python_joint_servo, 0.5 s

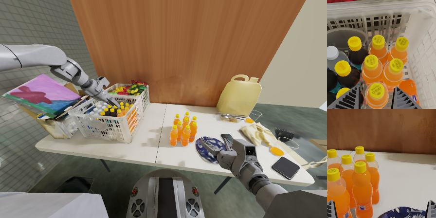R joints -144 3 8 -166 5 -24 7, 212 -252 184, 93 2 -37, 1 -100 -1, 119. L joints -51 74 119 -93 -95 58 -3, 488 377 238, 51 -17 -85, -32 -95 0, 45. Base. Camera -117 23 600, 84 -1 -55, -1 -100 1
right.servo_j([-2.509, 0.060, 0.145, -2.906, 0.089, -0.425, 0.116])
right.gripper.move(0.119)
left.servo_j([-0.889, 1.295, 2.075, -1.626, -1.662, 1.018, -0.056])
left.gripper.move(0.045)
base.move(0.000, 0.000, 0.000)

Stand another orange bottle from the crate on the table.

left.servo_j([-0.831, 1.278, 2.092, -1.609, -1.658, 0.946, -0.054])
left.gripper.move(0.046)
